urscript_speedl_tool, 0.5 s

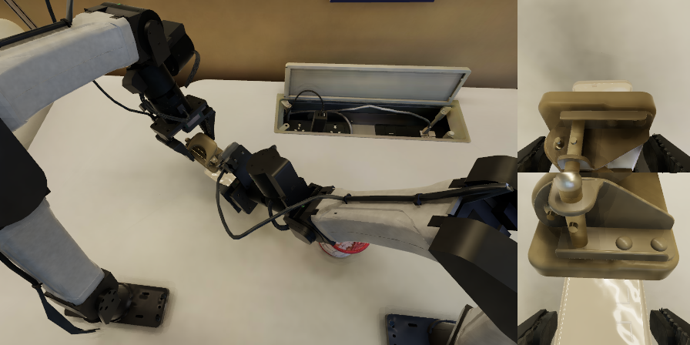R -89 510 236, -68 52 51, 60 0 80, 54. L -150 451 283, 26 94 -23, 63 2 77, 51. Camera 566, -5 90 43, 100 5 0

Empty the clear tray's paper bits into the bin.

speedl(in_tool([0.009, -0.005, 0.022, -0.02, 0.02, -0.01]), a=5) # right
rq_move(212) # right
speedl(in_tool([0.000, 0.000, 0.000, 0.00, 0.00, 0.00]), a=5) # left
rq_move(223) # left
